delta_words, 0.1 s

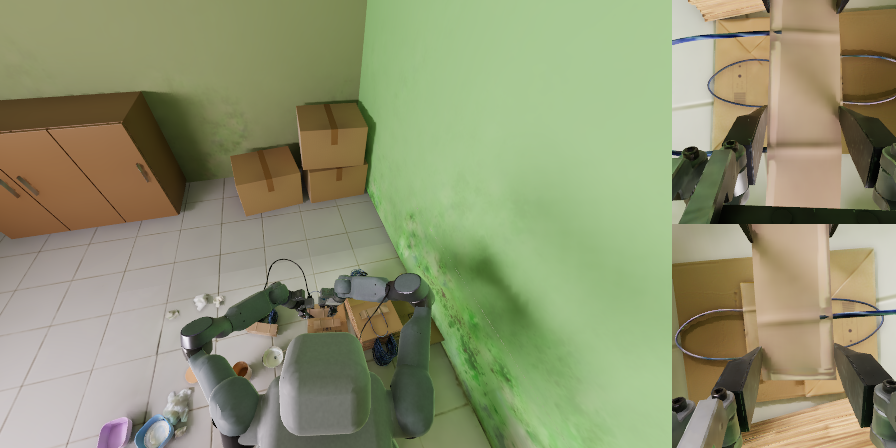R -9 1332 562, -25 97 1, -8 -3 100, 47. L -87 1332 556, 50 87 7, 9 3 -100, 47. Camera 1545, 2 75 66, 100 -3 0

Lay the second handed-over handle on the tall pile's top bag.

R right 2 down 1 tipaway 0 close 8 L right 0 close 7
